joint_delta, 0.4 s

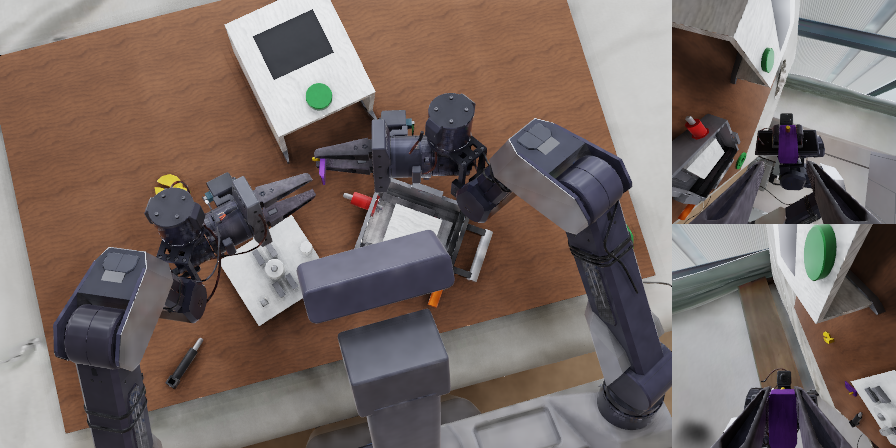R joints 25 118 -50 -72 47 84, 393 -20 215, 27 96 -7, -31 1 -95, 22. L joints -26 115 -43 -76 -50 -84, 361 21 225, 22 -97 -8, 31 0 95, 40. Camera 136 39 1342, 15 -4 -99, -28 -96 0

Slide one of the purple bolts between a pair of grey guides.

R500500500500500500478 L482514465523513509499
